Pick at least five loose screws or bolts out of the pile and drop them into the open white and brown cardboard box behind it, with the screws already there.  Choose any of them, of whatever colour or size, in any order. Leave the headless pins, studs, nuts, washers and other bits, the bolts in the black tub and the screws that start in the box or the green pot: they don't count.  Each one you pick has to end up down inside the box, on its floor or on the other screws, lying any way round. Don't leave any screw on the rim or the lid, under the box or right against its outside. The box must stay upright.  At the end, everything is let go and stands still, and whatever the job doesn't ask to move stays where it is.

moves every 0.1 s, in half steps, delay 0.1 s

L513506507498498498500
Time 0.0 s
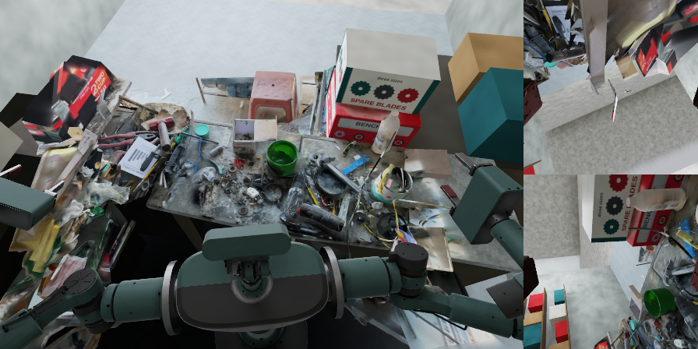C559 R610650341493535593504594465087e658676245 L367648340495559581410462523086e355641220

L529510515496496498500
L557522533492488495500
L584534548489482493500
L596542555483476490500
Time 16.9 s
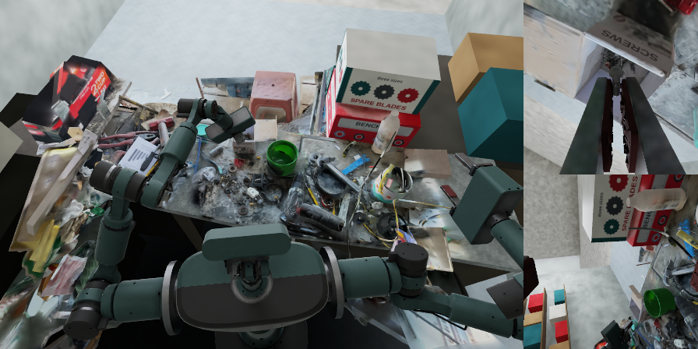C559 R610650341493535593504594465087e658676245 L478714426521589541413536467004e435641327

L512576567
L507580535
L504558518
L503540508
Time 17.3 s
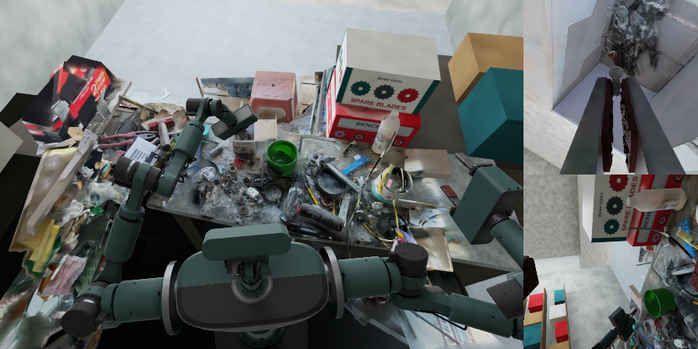C559 R610650341493535593504594465087e658676245 L480729436522589540413536466004e435656339

L502520502
L500506500
hold
hold
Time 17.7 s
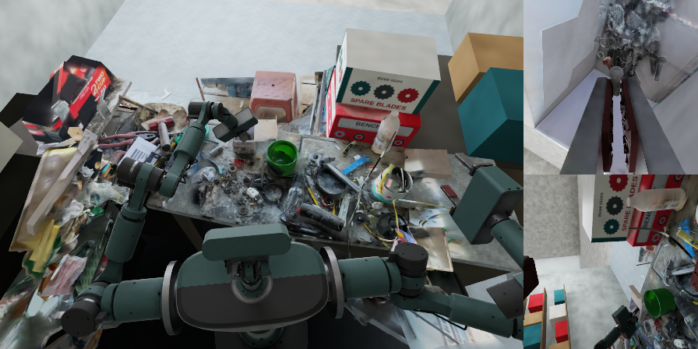C559 R610650341493535593504594465087e658676245 L481731437522589540413537466004e435658340

hold
L500498500500500500515
L500498500500500500515
L500484498500500500507
L498470496
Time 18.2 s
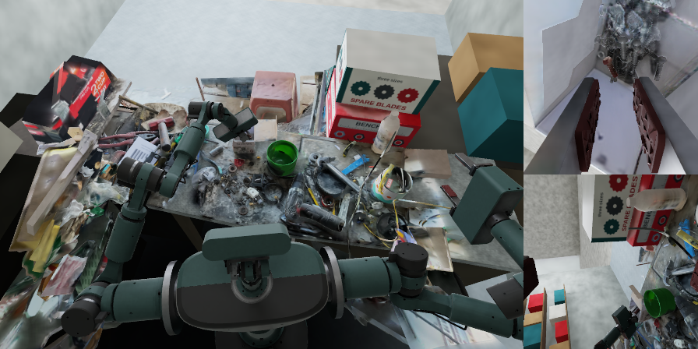C559 R610650341493535593504594465087e658676245 L480731436522589540413536466018e435656339

L492442475498498502500
L490418455
L487422425490494505500
L481436398481490508500
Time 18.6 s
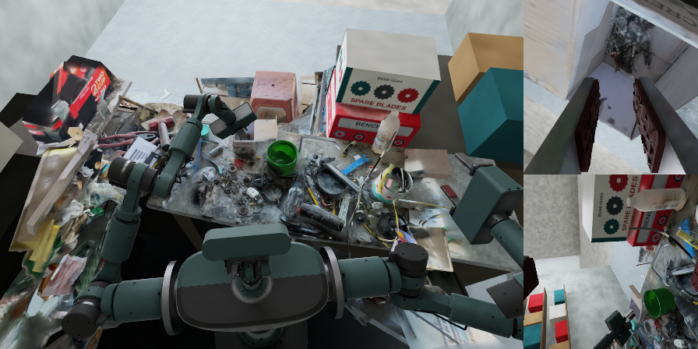C559 R610650341493535593504594465087e658676245 L479716427519591537414534462018e436646332

L482462386475490512492
L483480380473488512492
L481498376473486512500
L481510376471486513500
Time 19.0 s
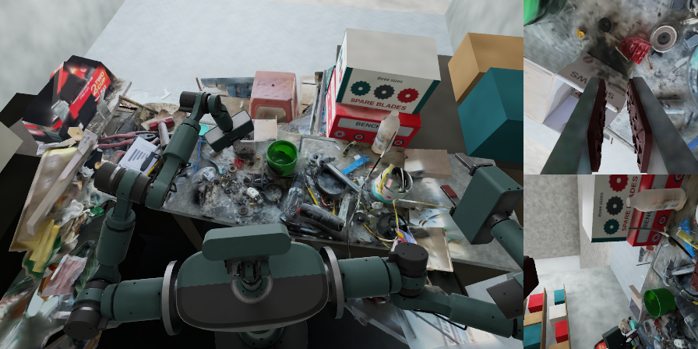C559 R610650341493535593504594465087e658676245 L475712401509598519416518449011e438636321

L484532388475488512500
L485556396477490510500
L489574425485494507500
L492588453494498503500
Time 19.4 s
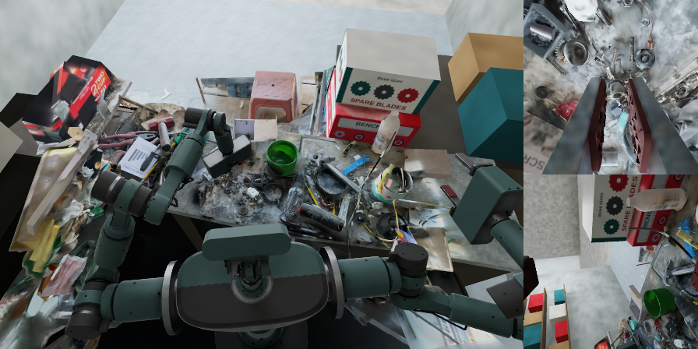C559 R610650341493535593504594465087e658676245 L472724379501600502419502441010e442633313

L496564478
L499542492
L500520498
L500504498
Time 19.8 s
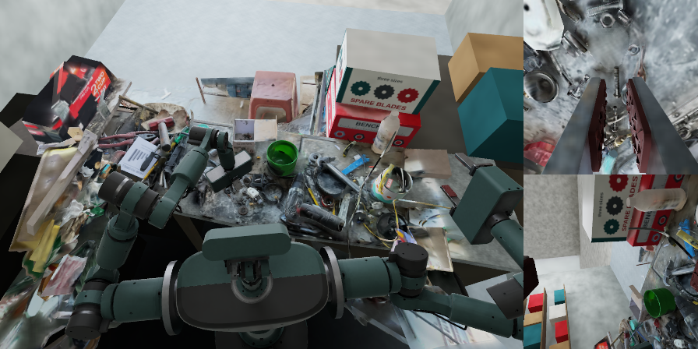C559 R610650341493535593504594465087e658676245 L472734376501600502419502441010e443634313

hold
hold
L498510500
L496518500500498500500
L498532500
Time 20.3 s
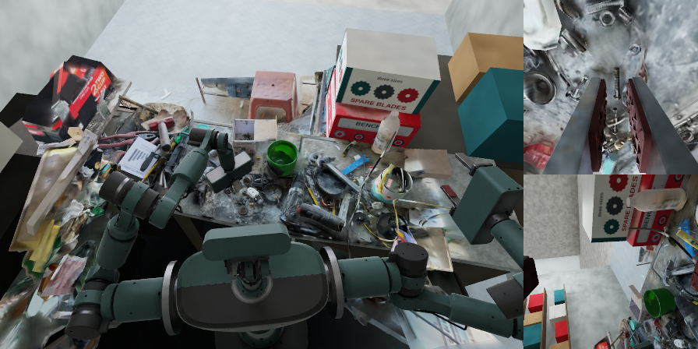C559 R610650341493535593504594465087e658676245 L471736376501600502420501441010e444635313

L498546500500496500500
L498540498
L500524498
L500516500
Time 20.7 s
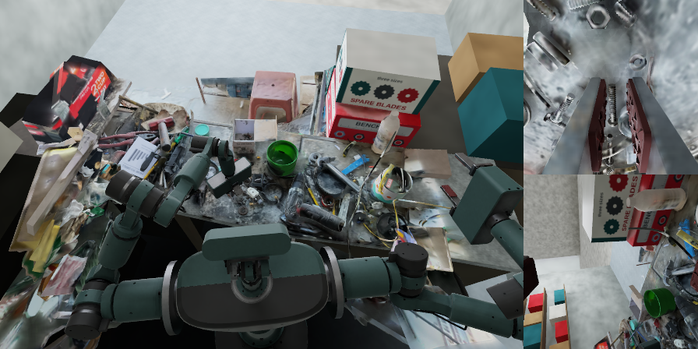C559 R610650341493535593504594465087e658676245 L471744376501600501421501439010e445637315

L500512500
L500504500500500500489
L500500500500500500489
hold
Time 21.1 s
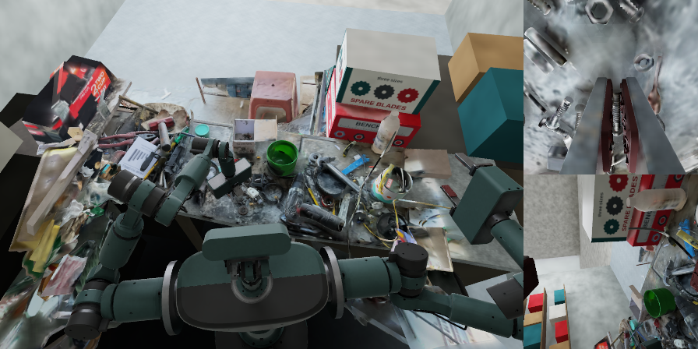C559 R610650341493535593504594465087e658676245 L471745376501600502421502439004e445637315

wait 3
L500484500
L500468500
L501434508
L503406516502500498497
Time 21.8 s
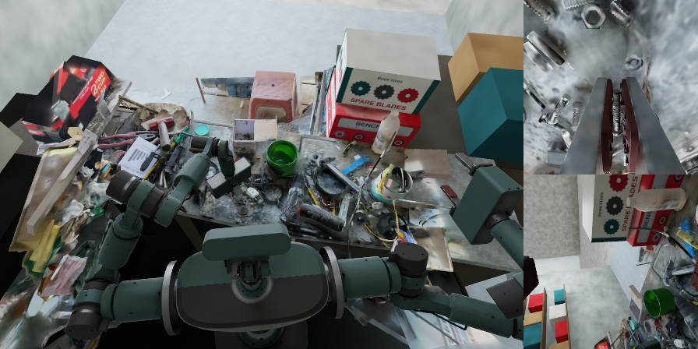C559 R610650341493535593504594465087e658676245 L471739375500600500421500439004e444635314

L506394541513496493497
L509392559519494488497
L513412583524492484497
L517434602528490482497
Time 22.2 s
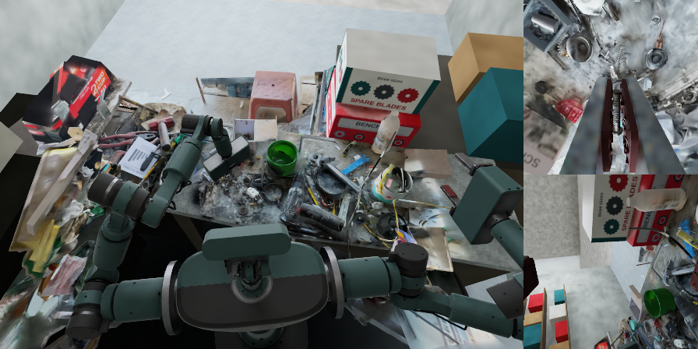C559 R610650341493535593504594465087e658676245 L473717388508599514424515437004e440632313

L518462614528490482497
L519480620528492482497
L519502620524492484497
L520518616521492486497
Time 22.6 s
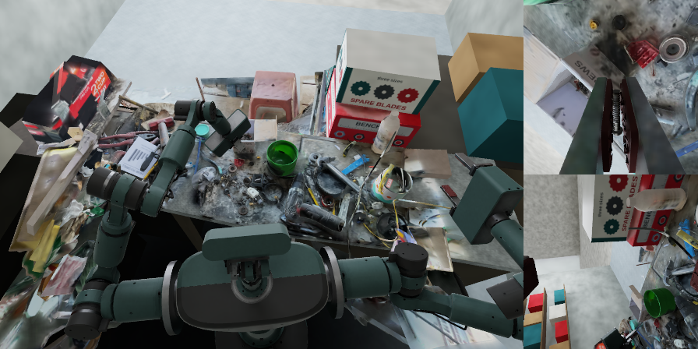C559 R610650341493535593504594465087e658676245 L477711414519592534431537438004e438637321

L519546608515494491497
L517568598507498495497
L512576565
L509584537
